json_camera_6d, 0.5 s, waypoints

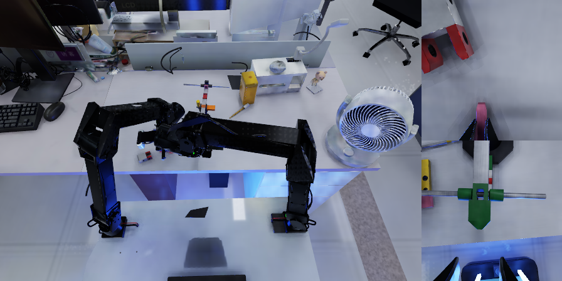R -44 23 772, 5 4 100, 100 8 -5, 31. L -190 38 957, -17 55 82, -7 -83 55, 7. Camera 835, -1 -54 -84
{"right": {"position": [-0.044, 0.023, 0.772], "rotation": [0.080, -0.996, 0.039, 0.996, 0.077, -0.053], "gripper": 0.031}, "left": {"position": [-0.190, 0.038, 0.957], "rotation": [-0.982, -0.041, -0.183, -0.068, -0.834, 0.548], "gripper": 0.007}}

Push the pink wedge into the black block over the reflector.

{"right": {"position": [-0.044, 0.023, 0.772], "rotation": [0.079, -0.996, 0.039, 0.996, 0.077, -0.054], "gripper": 0.032}, "left": {"position": [-0.189, 0.009, 0.915], "rotation": [-0.984, -0.034, -0.176, -0.068, -0.839, 0.540], "gripper": 0.000}}
